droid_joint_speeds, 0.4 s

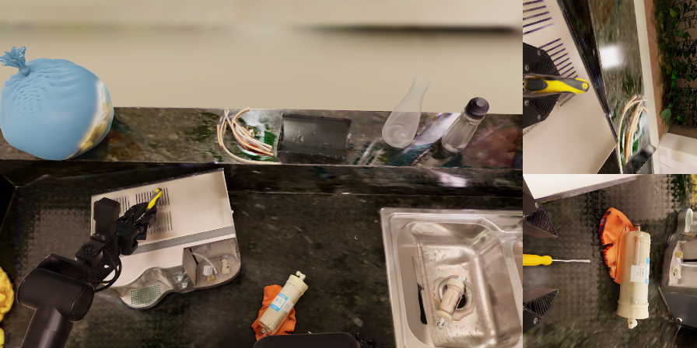R joints 21 -67 43 -110 -21 -11 6, 205 -148 35, 39 70 -60, 87 -49 1, 60. L joints 17 57 26 -123 63 49 -2, 498 373 287, 79 -24 -56, -29 -96 1, 20. Camera 45 44 1298, 49 3 -87, 3 -100 -2

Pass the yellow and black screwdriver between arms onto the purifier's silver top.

[0.01, 0.02, 0.01, 0.05, 0.02, -0.03, 0.00, 0.41, 0.00, 0.00, -0.05, 0.05, -0.05, -0.06, -0.04, 1.00]
